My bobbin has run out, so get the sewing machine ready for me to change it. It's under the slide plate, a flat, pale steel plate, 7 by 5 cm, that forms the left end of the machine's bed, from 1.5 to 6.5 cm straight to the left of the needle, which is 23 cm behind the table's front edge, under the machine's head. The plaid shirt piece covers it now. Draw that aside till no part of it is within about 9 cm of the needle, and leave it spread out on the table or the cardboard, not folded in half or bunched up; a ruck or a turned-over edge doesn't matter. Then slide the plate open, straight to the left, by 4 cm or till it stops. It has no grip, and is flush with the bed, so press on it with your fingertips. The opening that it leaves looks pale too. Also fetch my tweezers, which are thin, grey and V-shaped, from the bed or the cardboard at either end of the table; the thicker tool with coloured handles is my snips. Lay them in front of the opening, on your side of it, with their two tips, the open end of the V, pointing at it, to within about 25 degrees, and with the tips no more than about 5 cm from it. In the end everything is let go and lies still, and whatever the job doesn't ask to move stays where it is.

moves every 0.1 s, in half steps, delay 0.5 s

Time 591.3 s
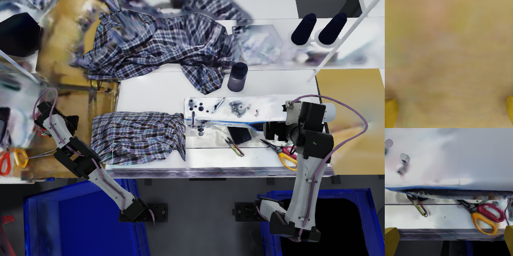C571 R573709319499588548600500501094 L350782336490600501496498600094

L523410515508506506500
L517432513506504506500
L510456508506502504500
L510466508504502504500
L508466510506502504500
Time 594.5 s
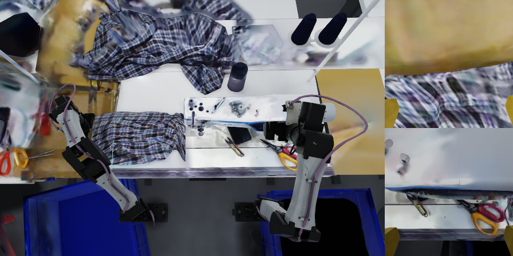C571 R573709319499588548600500501094 L378772335495600497502503600094

L502532494500496502500
L505534486496496500500
L511542477492498496500
L505550474488498495500
L496556468486498491500
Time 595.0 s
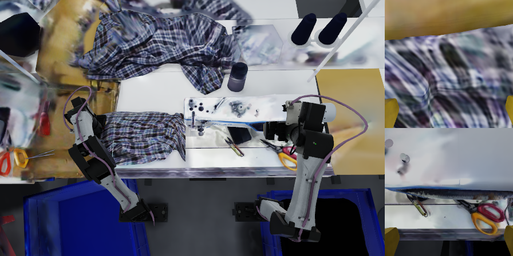C571 R573709319499588548600500501094 L386779335495600498501502600094

L482560469483498489500
L470564469483498489500
L452564468484498493500
L438566469484498497500
L424566468484496501500
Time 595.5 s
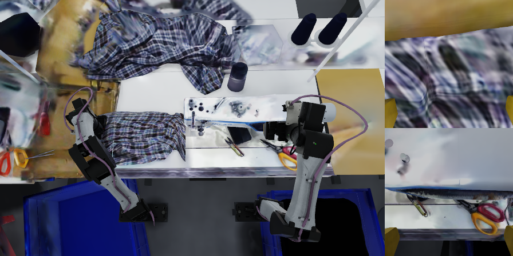C571 R573709319499588548600500501094 L386779335494600499500501600094

L420568468484496503500
L426566470484498503500
L433566471482500501500
L439562473482502499500
L443558473482504497500
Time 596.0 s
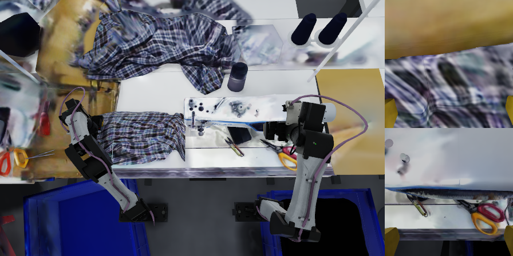C571 R573709319499588548600500501094 L379780335501600499501501600094

L435560471484500501500
L433562471486498503500
L459536474488498507500
L481514477490498510500
L493490482493498514500
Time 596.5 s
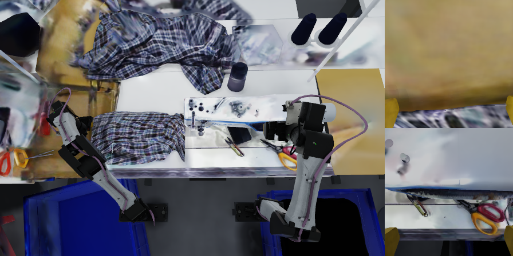C571 R573709319499588548600500501094 L367782336503600498501502600094

L496468490497496520500
L498442490497496518500
L502418492499496516500
L506406498501498512500
L508402498500498510500
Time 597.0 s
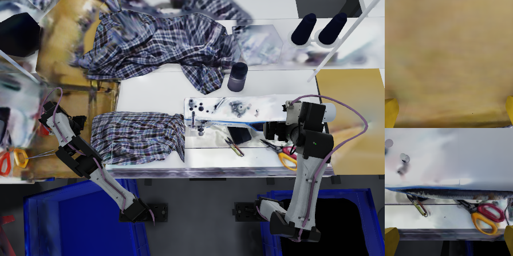C571 R573709319499588548600500501094 L362782337501600501501499600094

L506424496500498508500
L506448490498498506500
L505466488
L502472492
L500472494500498506500
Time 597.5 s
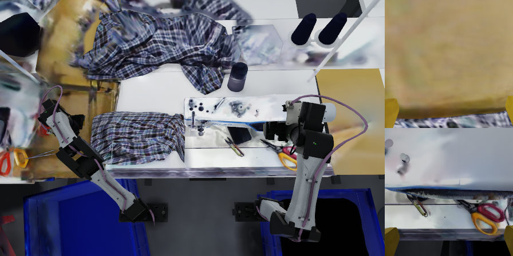C571 R573709319499588548600500501094 L361774336495600501500499600094

L498472496500498506500
L498472498500498506500
L498478500
L500488500
L500498500
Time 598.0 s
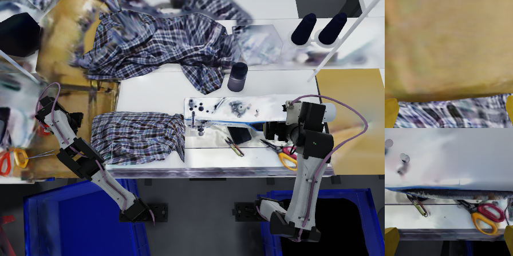C571 R573709319499588548600500501094 L362770335495600499500501600094

hold
L500506498
L500506498
L500504500
L500506500
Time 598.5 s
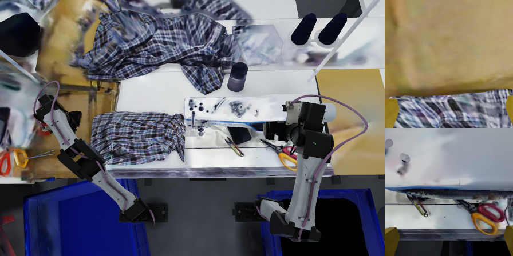C571 R573709319499588548600500501094 L362767336492600500499500600094

L500504500
L500504500
L500504500
L500504500
L502506500502510500500
L504506502502518498500
L508508502504532498495
L508504506508544496495
L512502507512552495494
L511496511514558495500
L513492513516560495494
L511492513516562495495
L511496511516560495494
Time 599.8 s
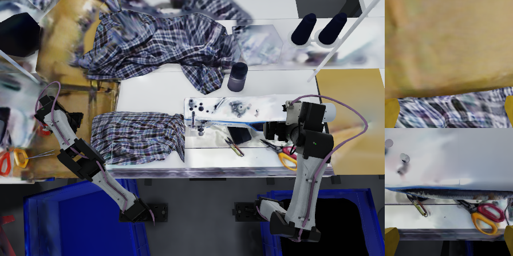C571 R573709319499588548600500501094 L363769335494600499509502600090

L508498510516560495500
L508496508516560495495
L506496508516560495500
L508494508518560493494
L510494508518562493495
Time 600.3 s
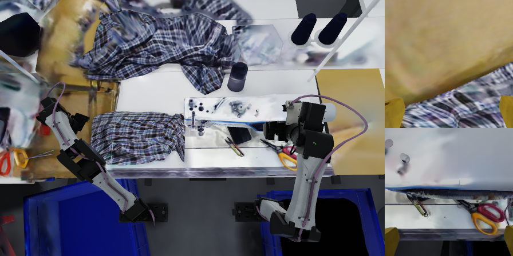C571 R573709319499588548600500501094 L366769336499600505542496591082

L510496508518562493494
L512498505516562493500
L514500505516560491494
L516502505514560491500
L514504505513560489494
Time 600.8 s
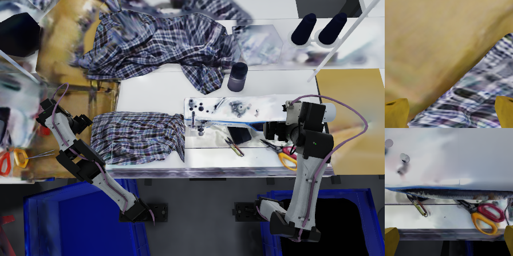C571 R573709319499588548600500501094 L367770337505599510569489571073

L512506507513560489500
L512512507513560489495
L514522505511558487500
L516524503507548488500
L512522503507538488500
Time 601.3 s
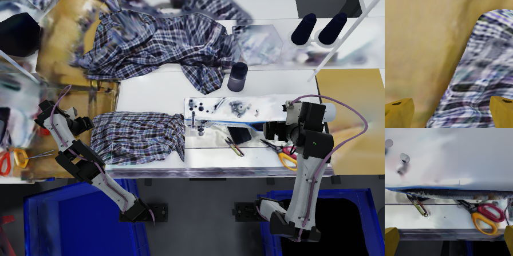C571 R573709319499588548600500501094 L369769338512598514589484542065

L510518502505524488500
L508516504506514490500
L506516502506508490500
L504516504506504490500
L504518502504504490500
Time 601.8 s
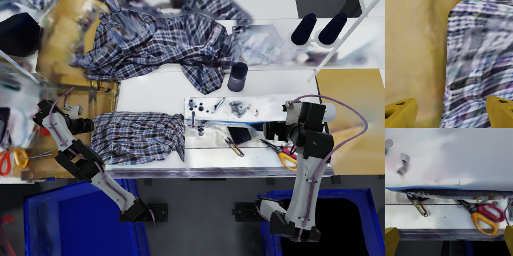C571 R573709319499588548600500501094 L370769339518597513597480511060

L504516502504502492500
L502512502502502494500
L502504502
hold
hold
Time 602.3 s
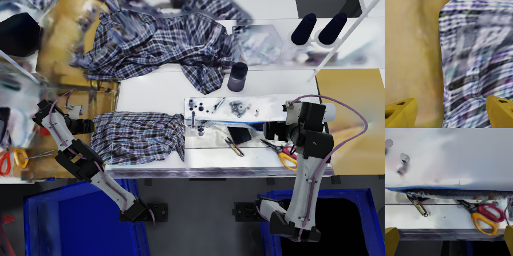C571 R573709319499588548600500501094 L371770339521597514597478507060

hold
hold
L502514506500498500489
L508530510500498500489
L511540511500498500491
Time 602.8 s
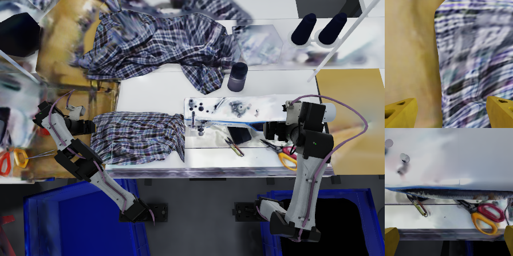C571 R573709319499588548600500501094 L371771339524596515597475505060

L512546509
L510540510
L508536510
L508534508
L510536508
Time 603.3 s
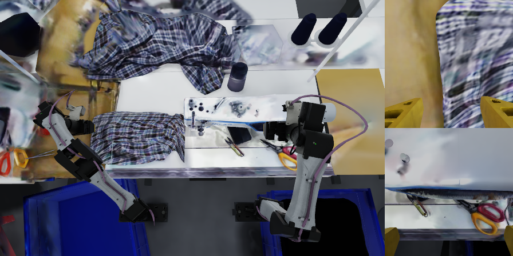C571 R573709319499588548600500501094 L371773339523596515597475505048

L510528508
L510520508
L510510508
L512508505
L512508503498500500460
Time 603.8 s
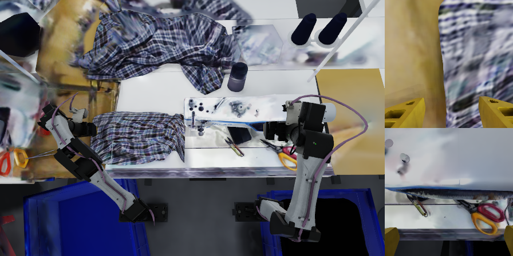C571 R573709319499588548600500501094 L371779339523596516597476506047

L512506503498500500460
L510502504498500500475
L504500500498500500492
L502500498498500500493
L500500498498500500493
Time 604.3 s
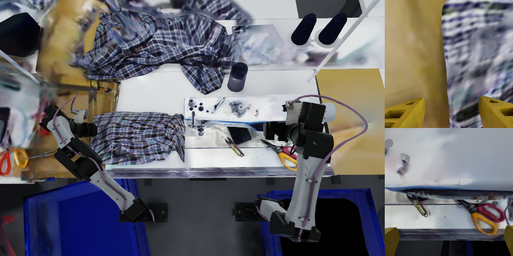C571 R573709319499588548600500501094 L371782340523596516597476506026

L502486498
L504474498
L504460498
L504444500
L502434502
L502428502
L502440500
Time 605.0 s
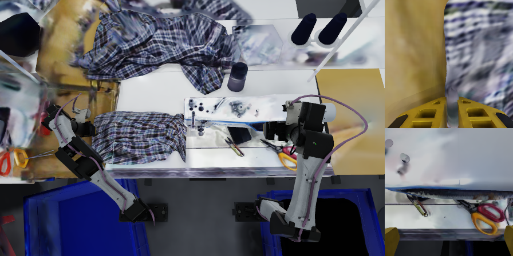C571 R573709319499588548600500501094 L373782340524596515597475506008

L500450500
L498458500
L496458500504500506493
L494458502504500506493
L494458502506500506493
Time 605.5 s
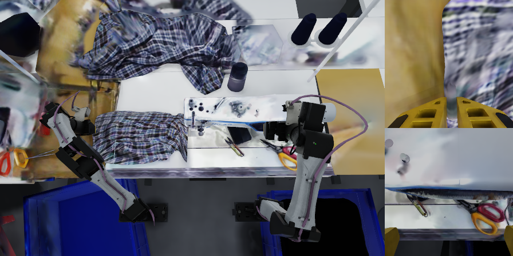C571 R573709319499588548600500501094 L374777340525596513596474507008

L494462502506500506493
L494470502504500506493
L492484504
L492500504
L492506502
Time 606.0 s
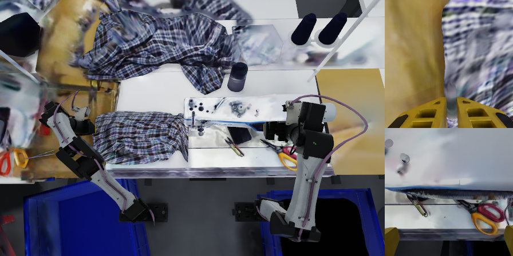C571 R573709319499588548600500501094 L375775340526596513596473507008

L494508502
L494508502
L494508500
L496508500
L496508500
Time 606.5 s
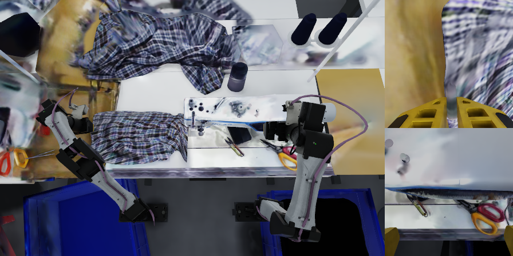C571 R573709319499588548600500501094 L375771340524596515597475507008

L498508500
L498506500
L500506500
L500506500
L504496500498500510493
L506486500499498520493
L512468497498496534493
L516442499498492546493
L514424501499492554493
L508426502499490556493
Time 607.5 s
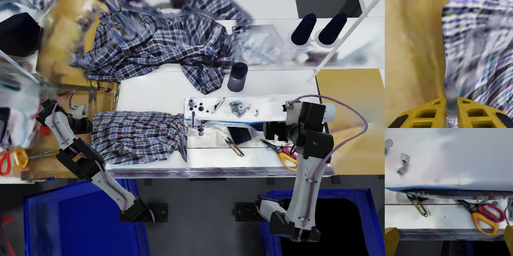C571 R573709319499588548600500501094 L374772340521597514597478507008

L500436496499488556493
L490440492497486558493
L476442491499484558493
L466438494499484558493
L444450493502486542493
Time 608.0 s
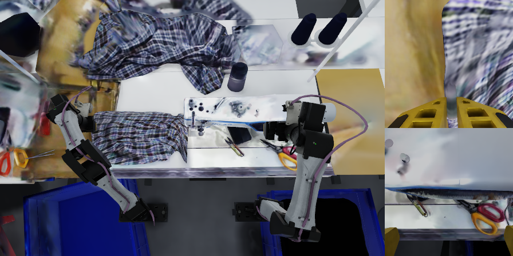C571 R573709319499588548600500501094 L378764341498599512600502507008

L428460492503488528493
L414468494505490520493
L404474497505492516493
L410498500502496508493
L422520500500500502493
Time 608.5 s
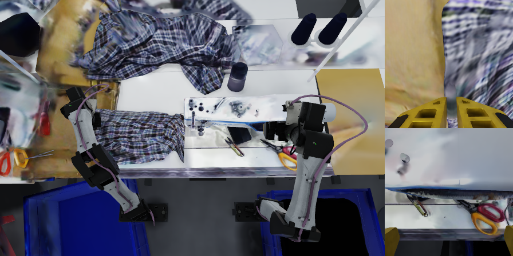C571 R573709319499588548600500501094 L379757341469595508595530508008

L436538499500504490493
L444542501503506482493
L450546502505508476493
L458552500505508472493
L470554499505508470493
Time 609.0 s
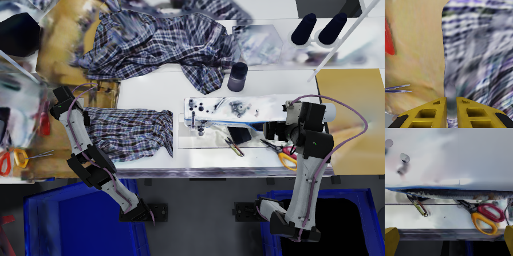C571 R573709319499588548600500501094 L362755340464593508593535514008

L480554499503508470493
L492538498503508476493
L496532498503508478493
L498528496503506478493
L498528496501506478493
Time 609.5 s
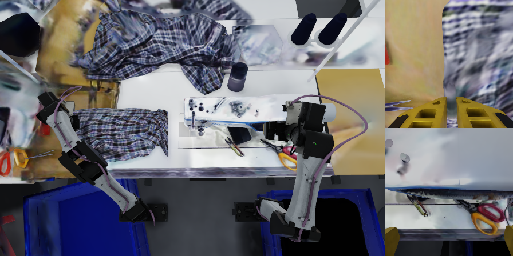C571 R573709319499588548600500501094 L352765340477597510597521513008

L500530494501504480493
L504528492499504480493
L506524492499506480493
L506526492499506480493
L506528490499504480493
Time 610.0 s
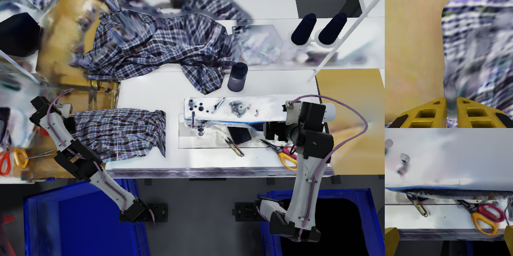C571 R573709319499588548600500501094 L350770341487598512599511512008

L508524490499504482493
L510518490499504486493
L510514490499504488493
L510510490498504490493
L510510490498504490493
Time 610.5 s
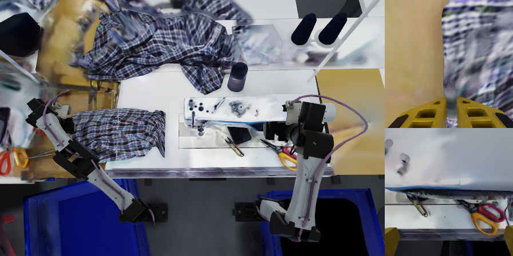C571 R573709319499588548600500501094 L348773341495599513599504511008

L510512490498504490493
L510514490498502492493
L508510494498502494493
L508506496
L506506496
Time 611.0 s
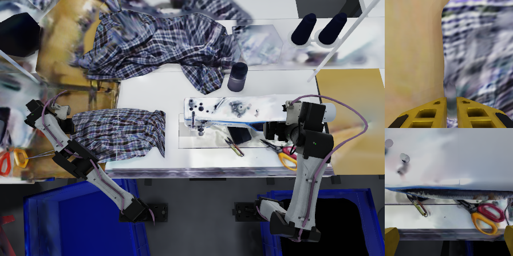C571 R573709319499588548600500501094 L348774341498599514599501510008

L504504498
L502504498
L502502500
hold
hold
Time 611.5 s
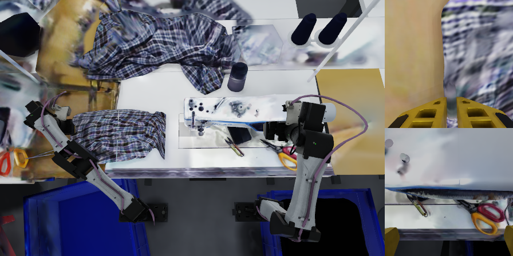C571 R573709319499588548600500501094 L349775340500599514600498509008

L500500500500498500523
L500500500500500500523
L500500500500500500517
hold
L498500504
L498500504
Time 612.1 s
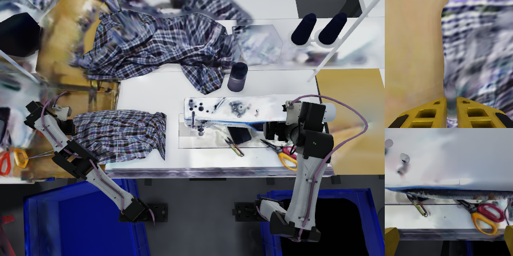C571 R573709319499588548600500501094 L349775340502599513600497509020

L502478504
L506456504
L526440505500492500500
L544432506498486500500
L568446501496474498500
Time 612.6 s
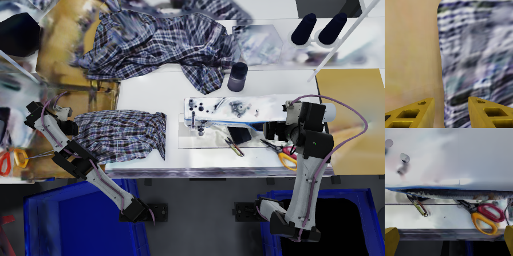C571 R573709319499588548600500501094 L350775339502599512600497509029

L586444504494468498500
L590444508496464502500
L581448512496460506500
L574458508496456508500
L572462508496456508500
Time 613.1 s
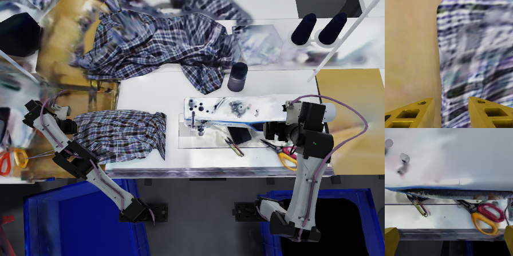C571 R573709319499588548600500501094 L354772339505599510599494514029

L572464508496454508500
L572462508496454508500
L572462508496454508500
L574462506496456508500
L574464504496456508500
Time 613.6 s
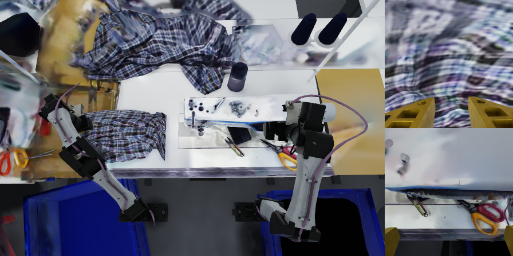C571 R573709319499588548600500501094 L374770339508600502594491533029

L576466504496456506500
L576468504496454506500
L578470502496454506500
L580470500496454504496
L580470500496456504500
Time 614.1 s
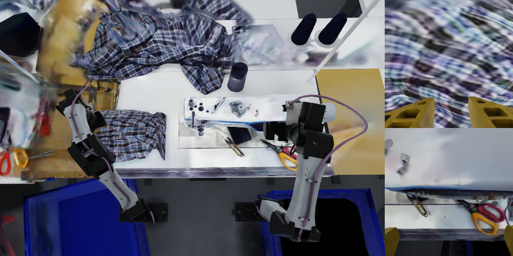C571 R573709319499588548600500501094 L391769341509600498584493554029

L580470502496456504500
L584474502496456502500
L586474498496456500500
L586476496498456498500
L586474498500458498500
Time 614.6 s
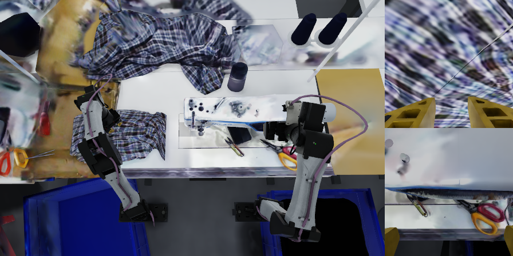C571 R573709319499588548600500501094 L409768342510599493568498573026

L584476500502458498500
L586476504504460496500
L586478504504460496500
L584480506504460496500
L586480506504460496500
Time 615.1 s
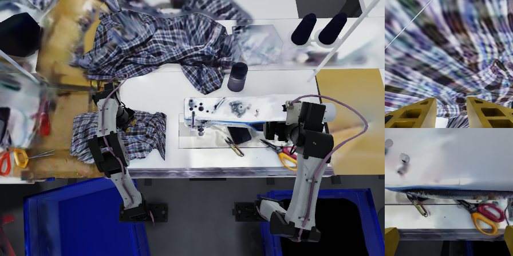C571 R573709319499588548600500501094 L425769342514598490552501585026

L586482508504460494500
L586482506504460494500
L584482506504460494495
L576482506504462494495
L558478507504468496500
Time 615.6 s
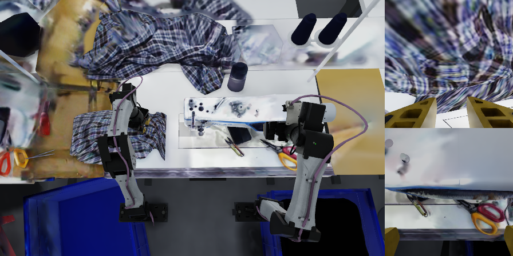C571 R573709319499588548600500501094 L442770342520598491534502594026

L548478508506472498500
L540478506506476498500
L538478502504480498500
L534476502504482498500
L528476501504484498500
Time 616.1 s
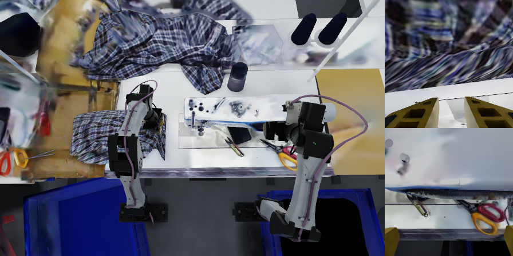C571 R573709319499588548600500501094 L459772343526596493515503599022

L522476499506488500500
L520478499504490500500
L522476499506490500500
L522476499506490500500
L522476499506490500500
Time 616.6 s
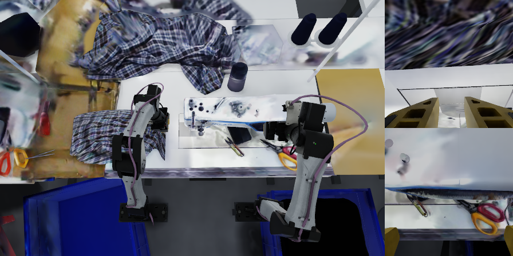C571 R573709319499588548600500501094 L465773344528596496505503600022

L516476499506492500500
L510474500506494500500
L506474498506496500500
L504472498
L504472496
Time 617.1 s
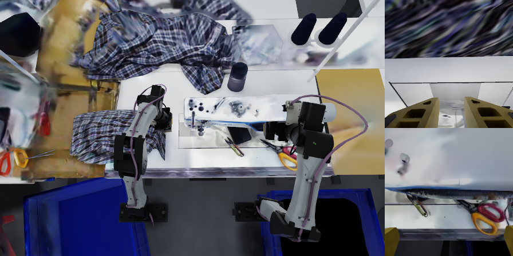C571 R573709319499588548600500501094 L468773344528596496501504600022

L504472498
L504476496
L502488498
L500500496
L498506496
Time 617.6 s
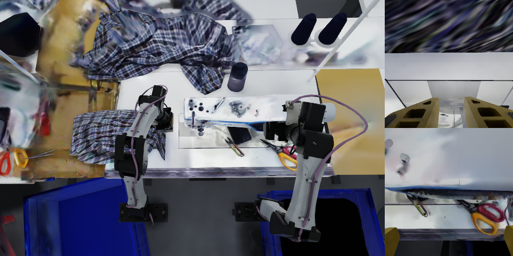C571 R573709319499588548600500501094 L469773344529596497499503600022

L496506496
L496504498
L498504498
L498504498
hold
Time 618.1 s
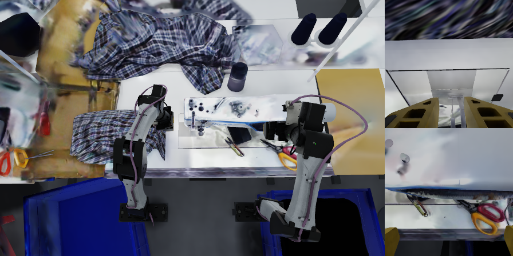C571 R573709319499588548600500501094 L470769344529596500499500600022

hold
L512512499
L522520501
L540534504500500496495
L553546509500500494495
L555558511500498492495
L555562513500498490500
L543556512500496490500
L533548516502496492500
L521546515502496494500
L517546511502498494500
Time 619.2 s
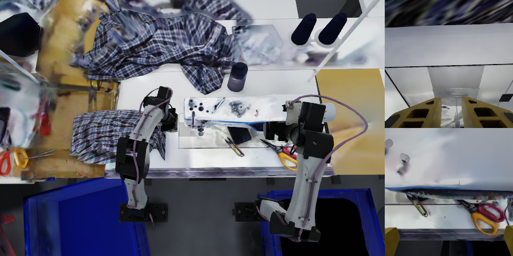C571 R573709319499588548600500501094 L477775343529596499501501600016

L506544502496498498500
L500542494494498500500
L496540490490498504500
L491542484490498506500
L487548481486498509500
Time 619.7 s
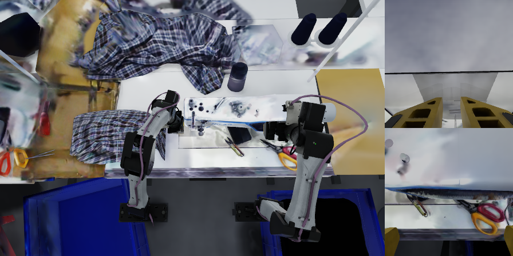C571 R573709319499588548600500501094 L481782343531595500499501600015

L483554475485498511500
L475554475485500511500
L465554476485500511500
L453554474485500511500
L445554473485500511500
L431554473485498511500
L419554472485498515500
L413554472485498517500
L413554472485500519500
